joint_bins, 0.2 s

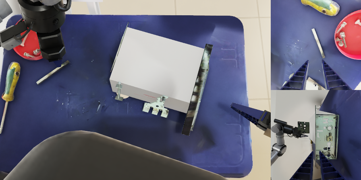R joints -31 -47 41 -40 -151 81 -133, 355 -197 114, 27 93 -25, 3 -26 -96, 17. L joints -47 45 -37 -73 67 98 -61, 341 265 77, -31 0 -95, 79 56 -26, 35. Camera 137 -16 906, 22 7 -97, 31 -95 0

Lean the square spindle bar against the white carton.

128 128 128 128 128 128 128 43 125 121 118 133 114 132 105 83
